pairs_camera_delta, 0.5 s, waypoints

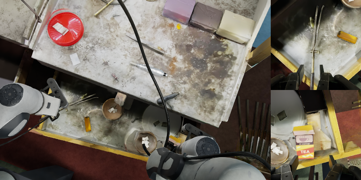R 177 264 1028, -5 29 96, 87 49 -10, 66. L -342 74 1065, 5 18 98, 53 83 -18, 36. Camera 968, 0 -23 -97

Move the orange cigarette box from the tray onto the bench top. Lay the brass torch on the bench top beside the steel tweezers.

R: position x=-12 y=+3 z=+39 rotation rx=+0.3 ry=+0.4 rz=+1.2 grip=+1 | L: position x=+0 y=+5 z=+37 rotation rx=+0.3 ry=+1.3 rz=+1.8 grip=-1
